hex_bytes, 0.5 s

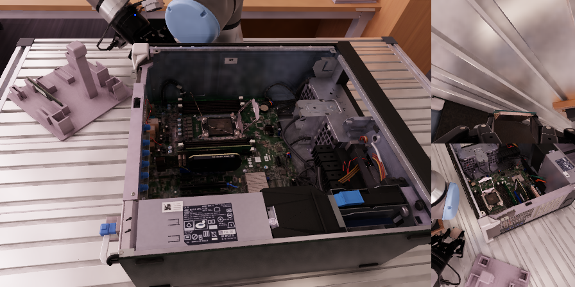R -77 468 612, 75 50 -43, 50 0 86, 51. Camera 483, 5 79 62, 100 -7 0

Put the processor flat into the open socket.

8B27806E69458098BFE01
